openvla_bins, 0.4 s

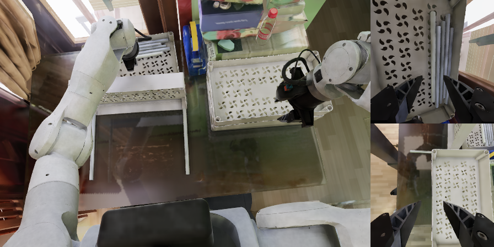R 261 -40 688, -22 28 94, -9 -96 26, 47. L -189 -252 931, -1 -7 100, -15 -99 -8, 47. Camera 892, -4 -26 -96

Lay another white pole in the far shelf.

128 128 128 128 128 128 155 129 128 126 128 128 128 153
